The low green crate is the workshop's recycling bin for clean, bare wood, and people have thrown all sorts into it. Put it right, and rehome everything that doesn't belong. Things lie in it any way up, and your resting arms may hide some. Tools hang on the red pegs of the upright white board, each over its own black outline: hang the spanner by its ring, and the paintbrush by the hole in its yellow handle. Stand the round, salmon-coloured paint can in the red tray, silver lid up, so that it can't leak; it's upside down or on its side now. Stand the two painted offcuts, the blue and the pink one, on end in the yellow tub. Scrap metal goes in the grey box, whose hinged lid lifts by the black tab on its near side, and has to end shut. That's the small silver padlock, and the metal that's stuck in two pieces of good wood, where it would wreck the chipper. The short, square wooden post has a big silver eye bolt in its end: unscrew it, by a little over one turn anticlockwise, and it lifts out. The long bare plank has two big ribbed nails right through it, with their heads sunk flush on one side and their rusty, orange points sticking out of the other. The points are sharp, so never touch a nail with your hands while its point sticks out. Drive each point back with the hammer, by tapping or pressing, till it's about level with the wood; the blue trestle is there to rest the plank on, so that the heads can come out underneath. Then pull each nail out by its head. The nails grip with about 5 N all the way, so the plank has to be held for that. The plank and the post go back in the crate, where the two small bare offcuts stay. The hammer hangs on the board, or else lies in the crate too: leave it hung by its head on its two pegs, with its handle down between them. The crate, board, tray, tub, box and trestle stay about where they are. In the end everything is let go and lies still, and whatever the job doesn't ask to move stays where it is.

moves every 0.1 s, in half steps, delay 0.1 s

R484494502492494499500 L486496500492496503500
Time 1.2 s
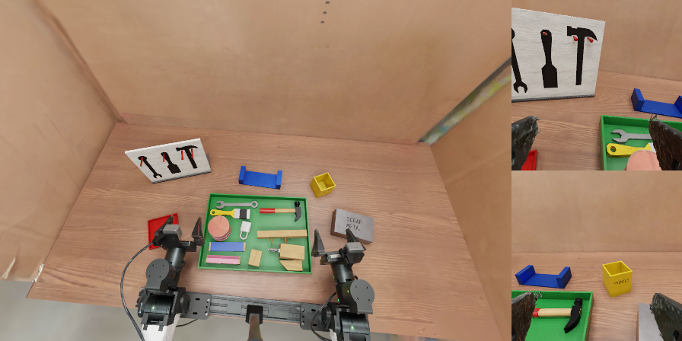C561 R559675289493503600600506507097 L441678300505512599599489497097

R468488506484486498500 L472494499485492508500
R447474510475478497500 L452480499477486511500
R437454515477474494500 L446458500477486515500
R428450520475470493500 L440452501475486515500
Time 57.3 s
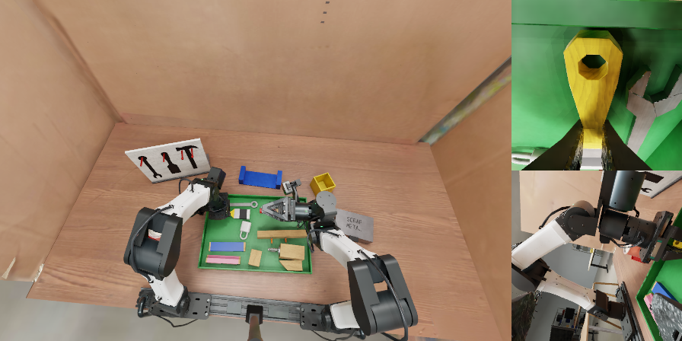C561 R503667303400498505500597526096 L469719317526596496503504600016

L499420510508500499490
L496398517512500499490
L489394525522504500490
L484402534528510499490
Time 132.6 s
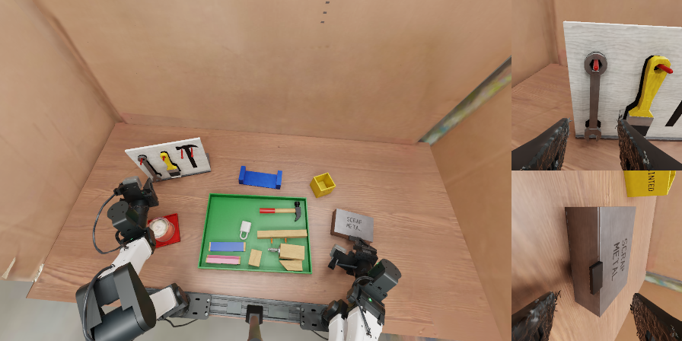C561 R589704282521561577516421559062 L398676334478520595597497523043

R498504498
R498504498
R498504498
R498506498
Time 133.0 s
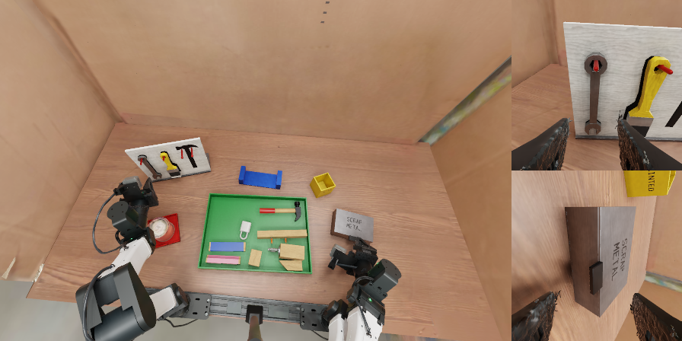C561 R589704282521561577516421559062 L398676334478520595597498523043

R498506498
R498504498
hold
hold
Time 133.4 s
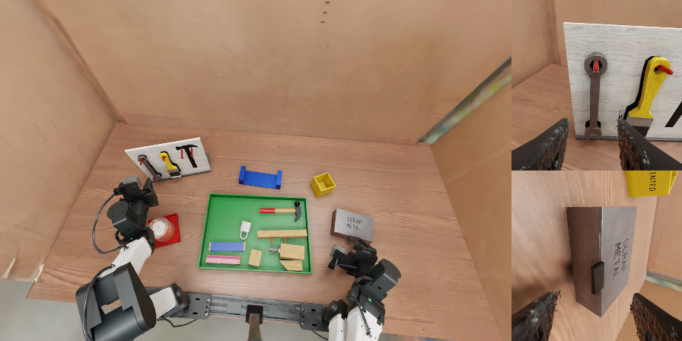C561 R589705282521561576516421559062 L398676334478520595597498523043

hold
hold
hold
hold
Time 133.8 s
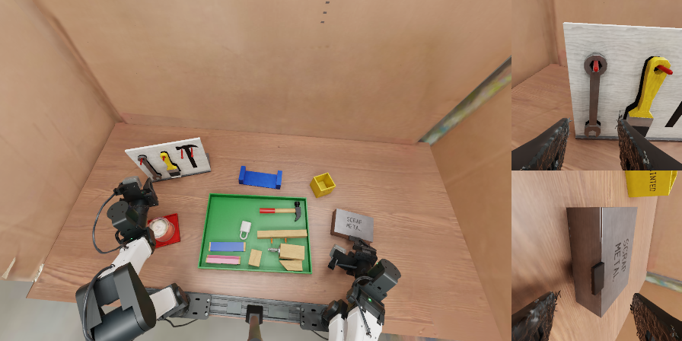C561 R589705282521561576516421559062 L398676334478520595597498523043

hold
hold
R505506511
R511512523
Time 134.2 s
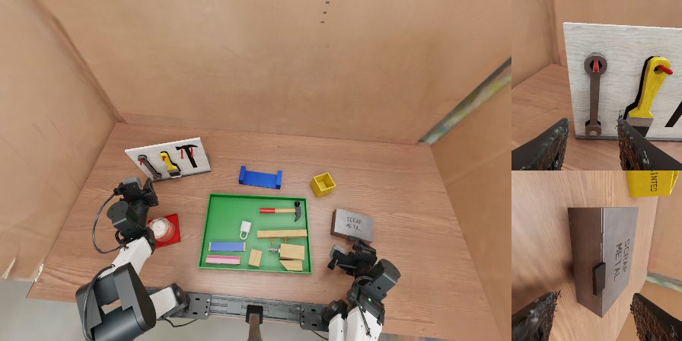C561 R589705282521561577515421559062 L398676334478520595597498523043

R514514535500502500500
R514514535500502500500
R513508527
R513504523500506504500
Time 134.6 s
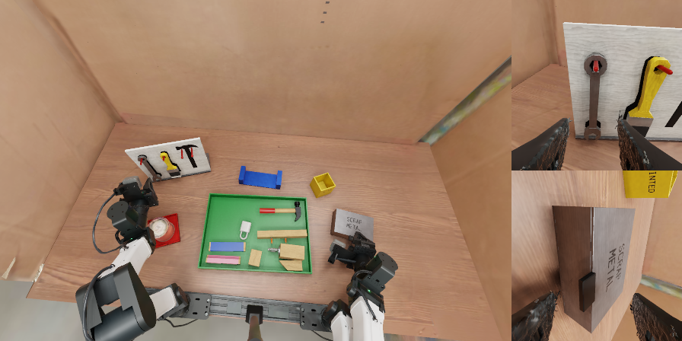C561 R590707288521560577512420559062 L398676334478520595597498523043

R513496527502506504500
R513492529502506504500
R515486527504504502500
R515480528506504501500
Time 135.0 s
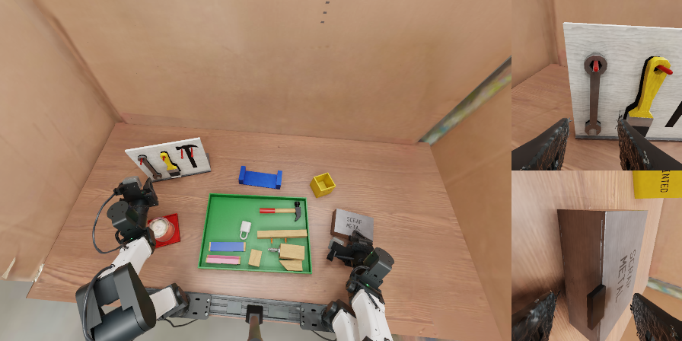C561 R590710290520562576514422561062 L398676334478520595597498523043

R513482529
R511486523504504502500
R509490513502504504500
R509486511
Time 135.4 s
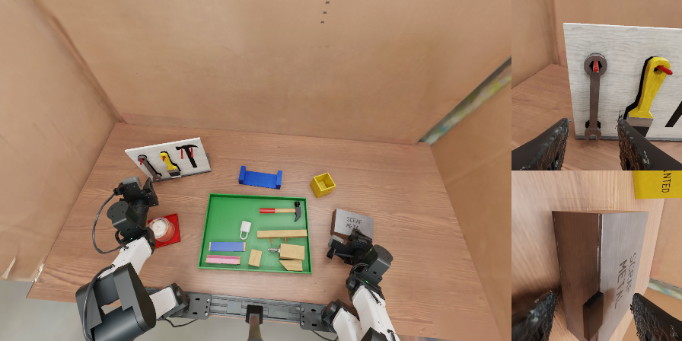C561 R590711291520563575514422561062 L398676334478520595597498523043

R509484513
R509486513
R509486513
R509486511
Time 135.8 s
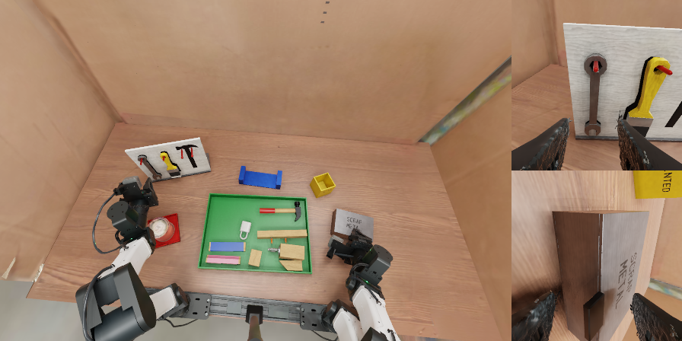C561 R590711291520563575515422561062 L398676334478520595597498523043

R511484513
R509484513
R509484513
R509484513
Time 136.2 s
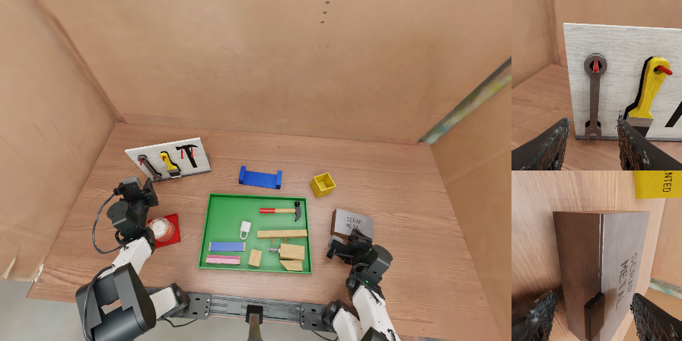C561 R590711291520563575515422561062 L398676334478520595597498523043

R511484513
R509484513
R509486511
R509488509
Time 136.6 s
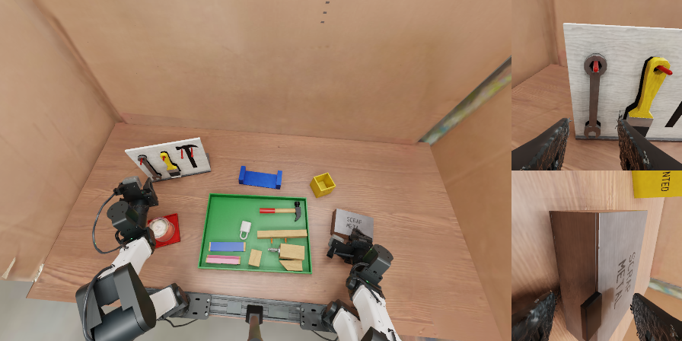C561 R591710292520563575515422561062 L398676334478520595597498523043

R509488509
R509488509
R509488509
R507488509
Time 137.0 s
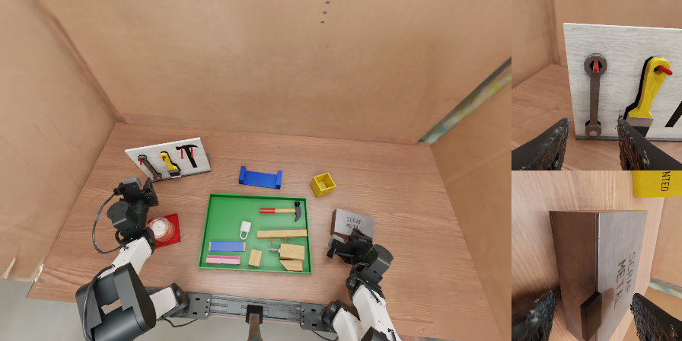C561 R591710292520562575515422561062 L398676334478520595597498523043

R507490507
R504494504
R504496504
R504494504
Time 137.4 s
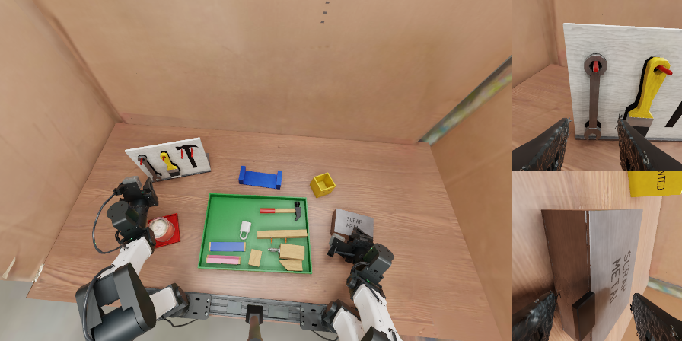C561 R591709292520562576515421560062 L398676334478520595597498523043

R504494504
R504494504
R502496502
R502496502
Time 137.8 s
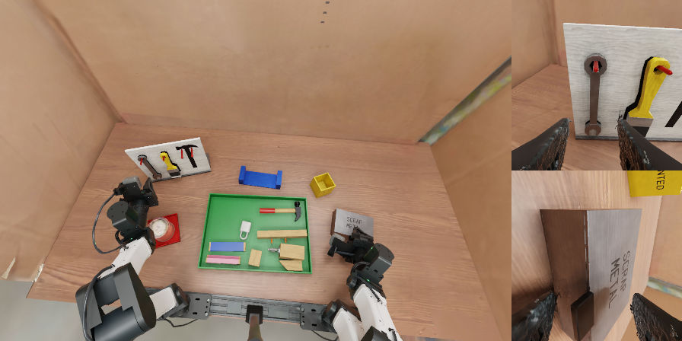C561 R591709293520562576515421560062 L398676334478520595597498523043

R502496502
R502496502
R504486502
R504474502
